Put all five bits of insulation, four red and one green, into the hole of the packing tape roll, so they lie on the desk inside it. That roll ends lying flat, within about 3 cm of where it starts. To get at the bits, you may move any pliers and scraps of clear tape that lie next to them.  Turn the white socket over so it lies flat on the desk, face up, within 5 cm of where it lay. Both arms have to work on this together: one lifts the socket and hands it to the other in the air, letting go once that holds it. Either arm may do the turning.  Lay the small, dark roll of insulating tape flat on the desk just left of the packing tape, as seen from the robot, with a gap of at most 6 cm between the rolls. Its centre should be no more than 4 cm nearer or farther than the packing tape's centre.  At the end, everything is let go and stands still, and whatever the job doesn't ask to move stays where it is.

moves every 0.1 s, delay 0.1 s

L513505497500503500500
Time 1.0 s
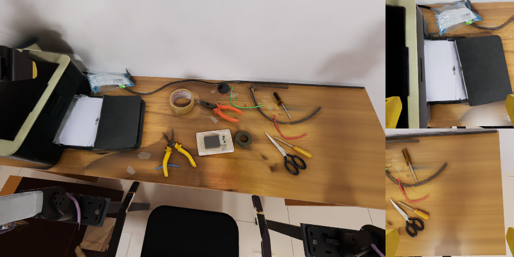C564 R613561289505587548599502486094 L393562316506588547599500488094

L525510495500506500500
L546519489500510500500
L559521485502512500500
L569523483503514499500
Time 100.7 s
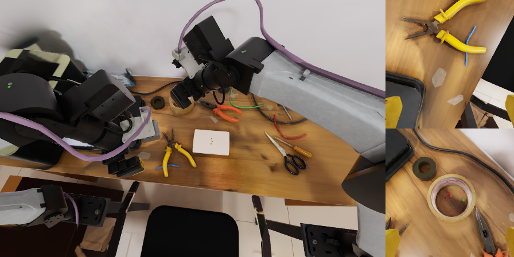C564 R489598329456578545572500569093 L455601281523597507532499405094

R499503500
R499503500
R499503500
R499503500
R499503500
R499503500
R499503500
R500503500
R500503500
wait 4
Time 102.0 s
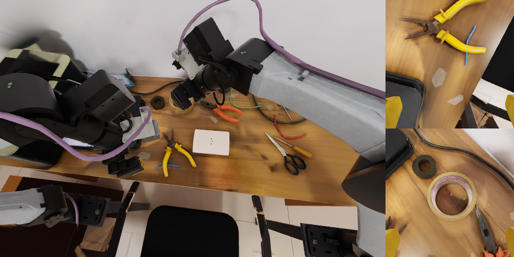C564 R489598328456578545572500570093 L455601281523597507532499405094

hold
hold
hold
hold
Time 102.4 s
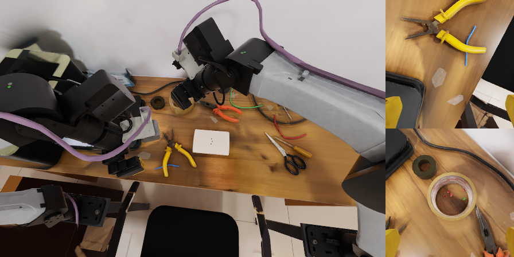C564 R489598329456578545572500570093 L455601281523597507532499405094

done
